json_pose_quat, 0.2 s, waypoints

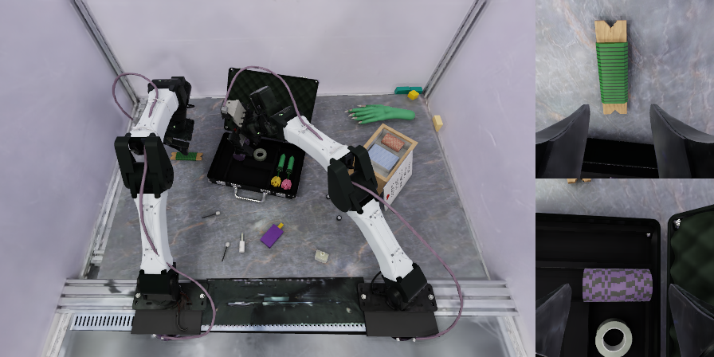R 479 133 89, 24 77 -59, 97 -22 11, 89. L 473 321 66, 2 33 -94, 100 -5 0, 54. Camera -112 15 859, 49 3 -87, 1 -100 -3
{"right": {"position": [0.479, 0.133, 0.089], "rotation": [0.241, -0.683, -0.575, -0.381], "gripper": 0.089}, "left": {"position": [0.473, 0.321, 0.066], "rotation": [0.115, -0.714, -0.680, -0.122], "gripper": 0.054}}

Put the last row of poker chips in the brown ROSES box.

{"right": {"position": [0.480, 0.134, 0.092], "rotation": [0.240, -0.682, -0.574, -0.385], "gripper": 0.090}, "left": {"position": [0.471, 0.325, 0.065], "rotation": [0.125, -0.710, -0.683, -0.119], "gripper": 0.055}}
